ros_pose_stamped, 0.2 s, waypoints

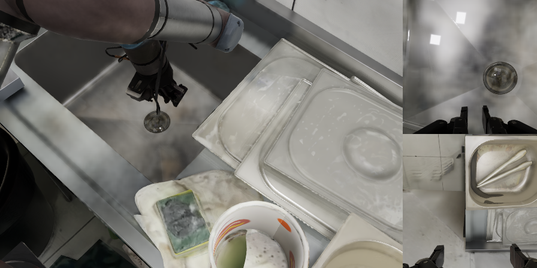R 370 -344 415, 46 0 -89, -1 100 0, 88. L 557 461 -156, 19 -12 -98, -17 97 -15, 22. Camera 154 -5 758, 36 32 -88, 66 -75 0
right_pose: {position: {x: 0.3701, y: -0.3443, z: 0.4148}, orientation: {x: -0.004, y: 0.971, z: 0.001, w: 0.238}}
right_gripper: {position: 0.0876}
left_pose: {position: {x: 0.5567, y: 0.4607, z: -0.1556}, orientation: {x: -0.092, y: 0.990, z: -0.068, w: 0.088}}
left_gripper: {position: 0.0220}

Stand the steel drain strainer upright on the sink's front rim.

left_pose: {position: {x: 0.5257, y: 0.5003, z: -0.2233}, orientation: {x: -0.001, y: 1.000, z: 0.001, w: -0.001}}
left_gripper: {position: 0.0223}
